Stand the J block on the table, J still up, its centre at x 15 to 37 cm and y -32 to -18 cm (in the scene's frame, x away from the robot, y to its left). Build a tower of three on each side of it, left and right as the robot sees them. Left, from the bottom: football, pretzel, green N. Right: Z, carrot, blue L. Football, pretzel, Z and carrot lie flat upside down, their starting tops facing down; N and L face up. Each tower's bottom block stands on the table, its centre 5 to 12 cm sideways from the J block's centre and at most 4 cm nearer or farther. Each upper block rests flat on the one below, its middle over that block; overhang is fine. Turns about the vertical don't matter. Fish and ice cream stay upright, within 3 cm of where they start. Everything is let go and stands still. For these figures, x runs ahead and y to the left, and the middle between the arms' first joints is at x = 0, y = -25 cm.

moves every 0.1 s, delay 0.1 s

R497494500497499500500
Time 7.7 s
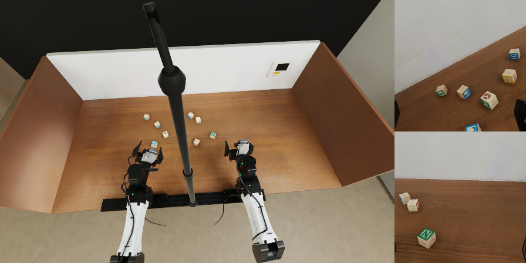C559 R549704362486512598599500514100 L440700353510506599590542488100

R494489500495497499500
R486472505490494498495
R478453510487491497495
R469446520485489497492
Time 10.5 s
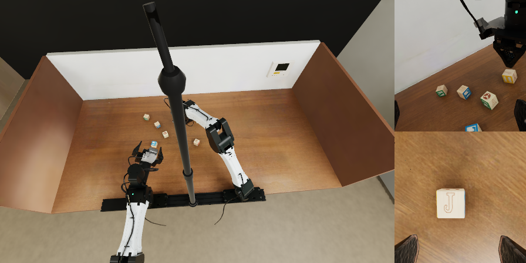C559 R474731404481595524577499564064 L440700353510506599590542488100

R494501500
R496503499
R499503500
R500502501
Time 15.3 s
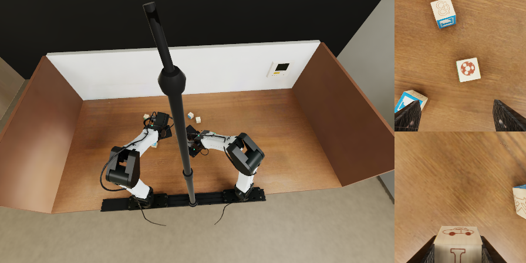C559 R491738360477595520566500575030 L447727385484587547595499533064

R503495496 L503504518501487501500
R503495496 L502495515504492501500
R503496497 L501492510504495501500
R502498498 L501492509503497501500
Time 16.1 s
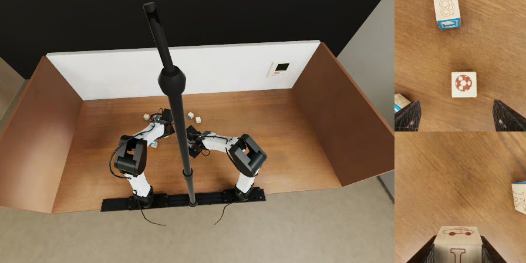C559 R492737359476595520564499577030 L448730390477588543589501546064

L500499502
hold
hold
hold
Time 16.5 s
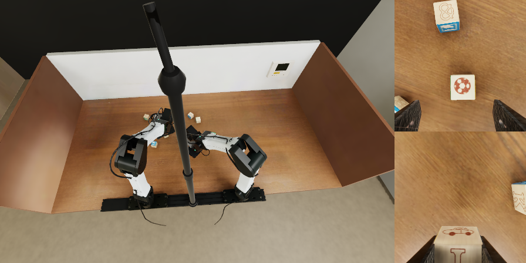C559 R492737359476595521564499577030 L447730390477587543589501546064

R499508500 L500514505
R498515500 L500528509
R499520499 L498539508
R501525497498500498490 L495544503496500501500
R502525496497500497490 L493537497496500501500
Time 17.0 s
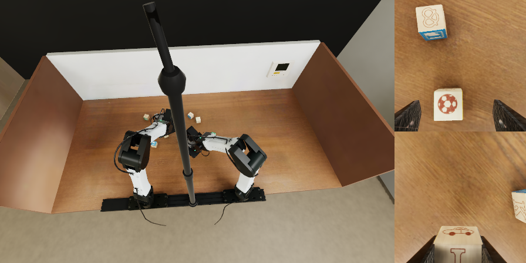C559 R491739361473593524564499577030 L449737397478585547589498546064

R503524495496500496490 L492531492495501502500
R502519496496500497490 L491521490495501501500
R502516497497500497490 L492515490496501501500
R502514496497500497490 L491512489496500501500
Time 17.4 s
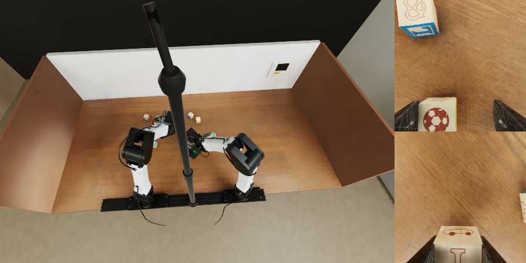C559 R491742360473594523564499577030 L450742398478586547589498546064

R502513496497500497490 L491512489495500501500
R502513496497500497490 L491512488495500501500
R503513497497501498490 L491512489495500501500
R503513497497501498490 L493510490496501501500
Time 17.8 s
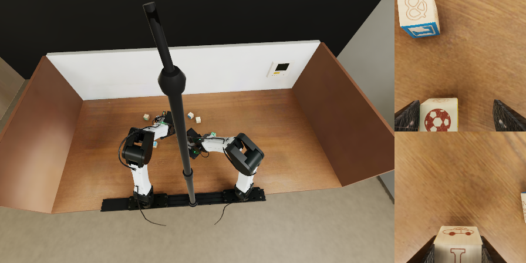C559 R491742360474594523564499577030 L448744397477586545589499546064

R503510497497501498490 L497506493
R501505498 L499503496
hold
hold
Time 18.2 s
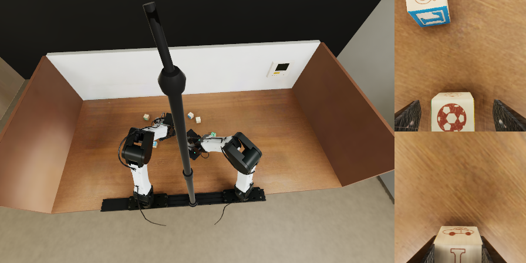C559 R492745359476595521564499577030 L447745395477587543589501545064

hold
hold
R500500500500500500533 L500499501501499500460
R499500500500500500533 L500498501501499500460
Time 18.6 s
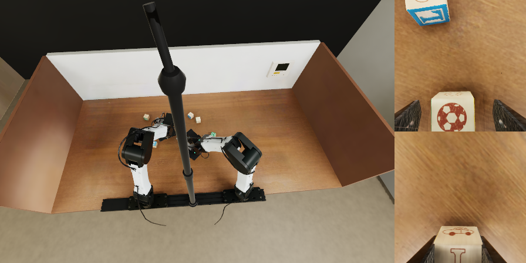C559 R492745359476595521564500577036 L447746395477587543589501545053

R499500500500500500519 L500499501501499500478
L500499501501499500490
L500499501500500500490
L500499501500500500490
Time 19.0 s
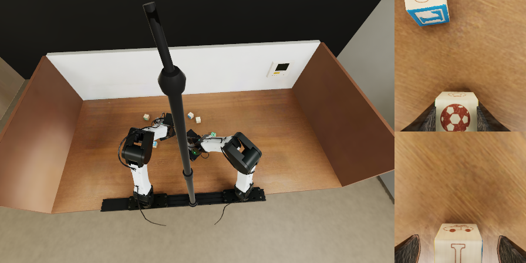C559 R491745359476595521564500577061 L447746395477587543589501545030

R499492501 L500492501
R499485501 L500485501
R498466503 L504472500499501498490
R493446507503500504500 L508459501498502495490
R490433513507505512500 L523459497495505485490
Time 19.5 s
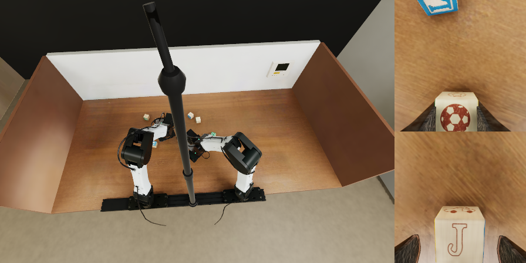C559 R494742357482597515564500577061 L447744390476591535590506544030

R489429515510510520500 L537463495492507476490
R495437513509517529500 L549471483485509467490
R500445510508522535500 L557476474480509461490
R509453504505525540500 L561469470479508456490
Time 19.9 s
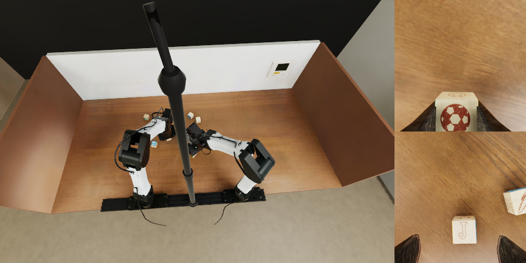C559 R490721362458585531572510569061 L456738382501599517592492539030

R513458497501524542500 L564462469478506453490
R516457492499521545500 L563450469478504452490
R518456489499518546500 L563441470478502451490
R521457481499513547500 L559431475478499450490
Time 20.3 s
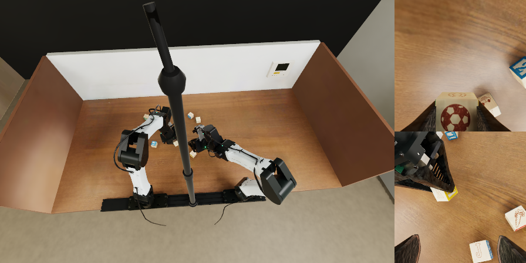C559 R494707362433555549573543553061 L472729369541590490583467544030

R523459476499509548500 L555424478478497450490
R516468477498504542505 L548418486479494451490
R508477482497501535505 L543415492480492452490
R499492491495499522500 L533427501485492459490
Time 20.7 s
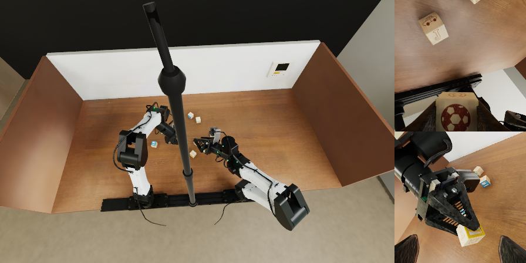C559 R499694357420519557552569551065 L484712361572564475565450558030

R495501499494499512500 L524440506490493467490
R496502502495500506500 L516460508495495477490
R499504501496500502500 L510473508498497485490
L507482507500498490490
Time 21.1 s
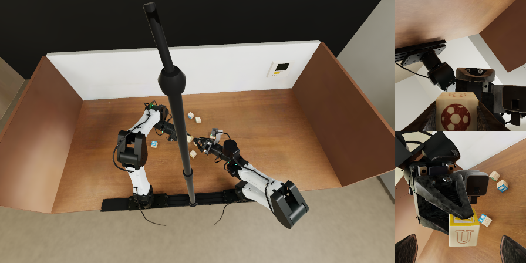C559 R498693357418511556542578546066 L490697360588539474545442568030

R501497499 L505486507501498492490
R501497499 L504488507501498494490
R501497499 L504488506501499494490
R501497499 L503490506501499496490
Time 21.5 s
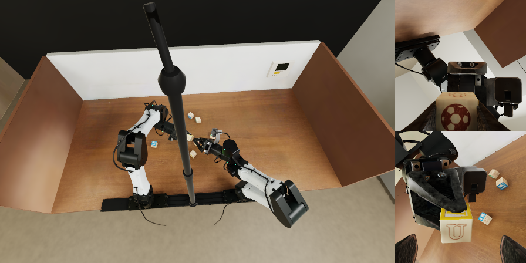C559 R498693357418511556541579546066 L491696361590536475543441568030

R501497499 L502494504501499497490
R501498499 L501498501
R501500500
hold
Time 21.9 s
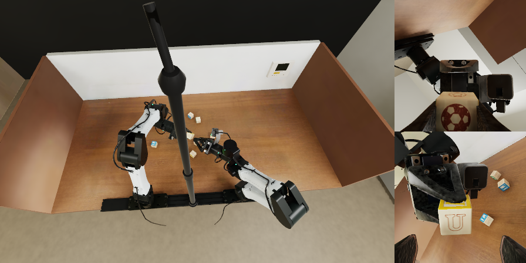C559 R498692357417510556541579547066 L492694362591533476540439568030

hold
hold
hold
hold
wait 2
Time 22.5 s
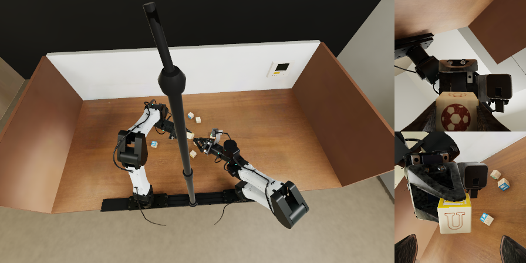C559 R498693357417510555541579547066 L492694362591533476540439568030

R490500507501500499500
R480499514502500498500
R475498519503501498500
R474491523504502498500
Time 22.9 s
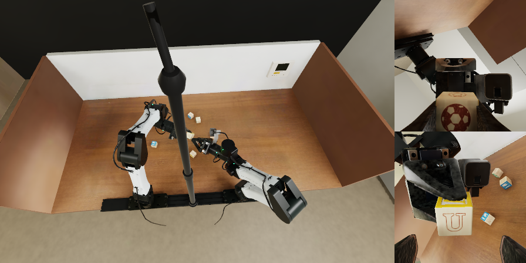C559 R495695358416511553541578547066 L492694362591533476540439568030

R483484518506503500500
R491483513506503501500
R497486508505502501500
R497487507504502501500
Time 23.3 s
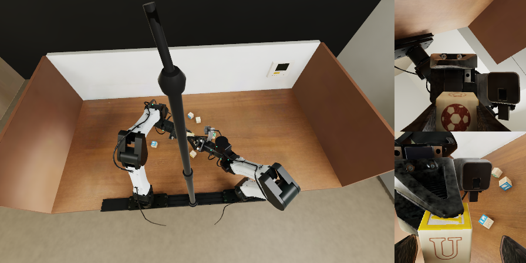C559 R490696361417512554542577548066 L492694362591533476540439568030

R497487507503502501500
R497488507503502501500
R497490505
R499495503
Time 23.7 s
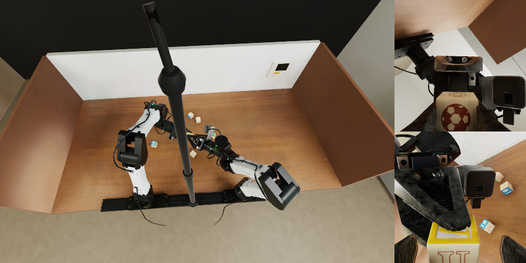C559 R489693362417510555542576549066 L492694362591533476540439569030

R499497501501500500460
R500498501500500500460
R500499500500500500475
R499499500500500500490
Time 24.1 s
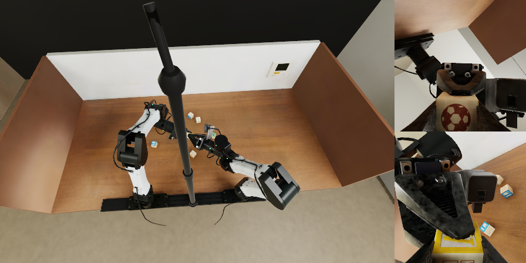C559 R489693363418510556542576549031 L491694362591533476540439569030

R499499500500500500490
R500499500500500500490
L494497502501498500532
L488495504501496500532
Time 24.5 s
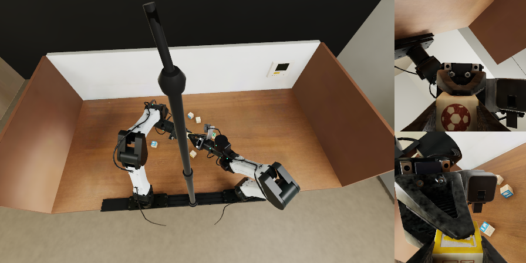C559 R489692363418510556542576549031 L491694362591533476540439569036

R505499496501500501490 L474498507508492503519
R511500492501501501490 L464499508514490506500
R511505492500501497490 L458509506523489513500
R511515494498502491490 L458520506529489520500
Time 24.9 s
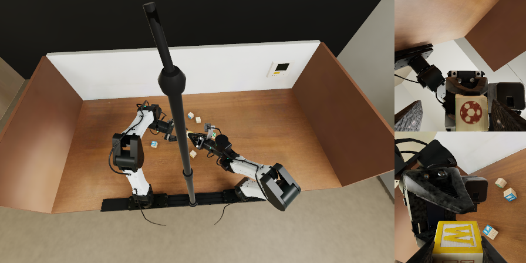C559 R490689362417507556541575551031 L481695365591540491536432563061

R494532507493500479490 L456528507529487525500
R478536519490498471490 L453531510527484528500
R465534524491494466490 L448528514526480529500
R462535522493491464490 L445525516525477529500
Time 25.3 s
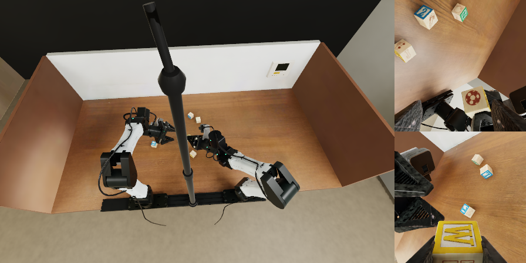C559 R484703365424542549563566541031 L468703368577559523547422541061

R467539515494488463490 L441517517525474527500
R471542510494485462490 L439512517525472526500
R477542503494482462490 L437506514524469524500
R480541499494480463490 L435501512523467522500
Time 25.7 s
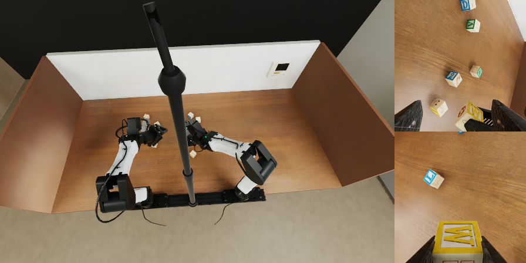C559 R474718366445578529580539546030 L450705373548561562559424529061

R486539493493478465490 L433495506523465520500
R490539489492477465490 L432490502523464518500
R496536486491476467490 L434487494523464515500
R499533485491475469490 L435485489522464512500
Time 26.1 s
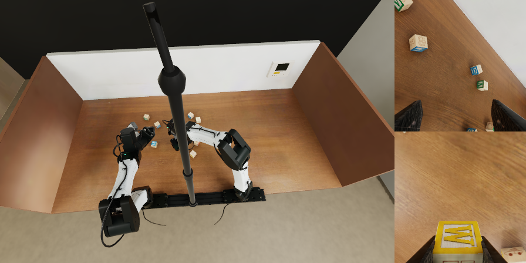C559 R470730360479597507577512563030 L432700374512542590564427525061

R502525489493480477490 L448490487516470508500
R502519493496484484490 L459493488511476505500
R503511497498491491490 L474498493505485503500
R503508499499495495490 L483500496501490502500
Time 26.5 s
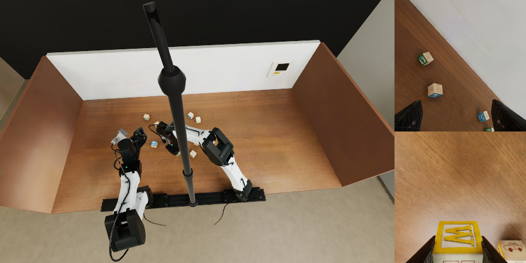C559 R470735357499600499565501576030 L420697370487526596563427528061

R504507500499498497490 L490501499500494501500
R505508499499500497490 L492500499500496501500
R505508498498500497490 L494500499500497501500
R505508498498501497490 L494500500500497501500
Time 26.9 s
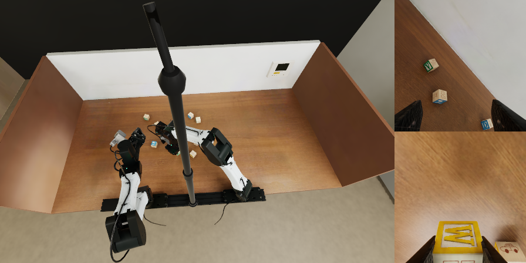C559 R470735357499600500564500577030 L418697370484525595562428530061

R504507498 L495500500
R503505499 L497500500
R502502500 L498501500
R502501500
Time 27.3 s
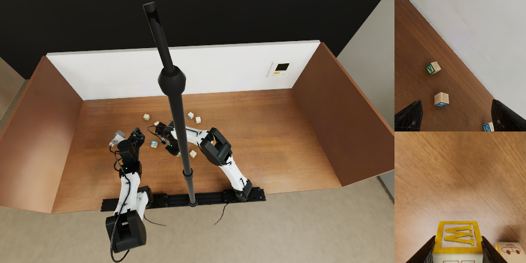C559 R470737357501600499564500577030 L417697370482525595562428531061

R502501500
R502501500
R502502500
R502501500
R502501500
R501501500
R501501499
hold
R501501499
R501509499
R501516500
R502521499
R501522500
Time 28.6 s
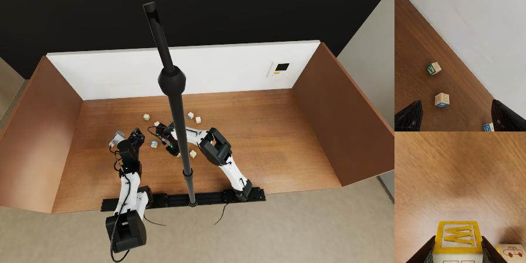C559 R471740357502600499564500577030 L417697370482525595562428531061

R501517500
R500512500
R499507500
R499505500
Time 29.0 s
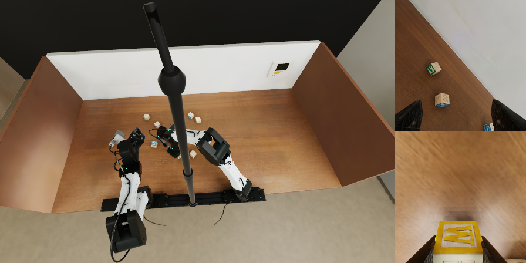C559 R471744356503600498564500577030 L417697370482525595562428531061

R499504500
R500504500
R500503500
R500503500
